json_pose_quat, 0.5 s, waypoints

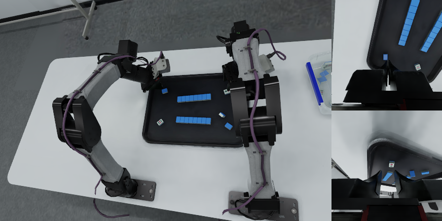R 412 -120 50, 5 13 -99, -94 -34 -9, 38. L 399 146 70, 18 -54 -82, -95 -31 0, 0. Camera -12 -196 837, 35 35 -87, 13 -94 -32
{"right": {"position": [0.412, -0.120, 0.050], "rotation": [0.069, -0.818, 0.571, 0.019], "gripper": 0.038}, "left": {"position": [0.399, 0.146, 0.070], "rotation": [0.176, 0.772, -0.560, 0.243], "gripper": 0.000}}

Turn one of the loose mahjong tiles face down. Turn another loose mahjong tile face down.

{"right": {"position": [0.414, -0.119, 0.049], "rotation": [0.059, -0.815, 0.576, 0.027]}}
